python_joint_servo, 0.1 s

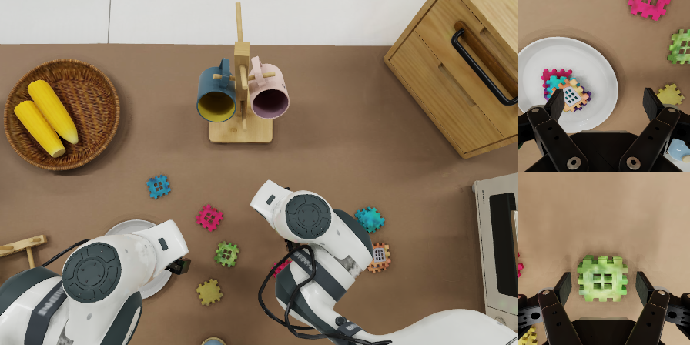R joints -3 25 35 -117 -19 137 -53, 500 -67 19, 0 2 -100, 99 15 0, 75. L joints -13 -8 -12 -139 -2 131 -3, 434 213 116, -1 2 -100, -32 -95 -2, 87. Camera 487 4 911, 15 -1 -99, -2 -100 1
right.servo_j([-0.056, 0.430, 0.620, -2.046, -0.336, 2.384, -0.922])
right.gripper.move(0.075)
left.servo_j([-0.224, -0.144, -0.212, -2.423, -0.038, 2.283, -0.056])
left.gripper.move(0.087)

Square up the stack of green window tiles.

right.gripper.move(0.073)
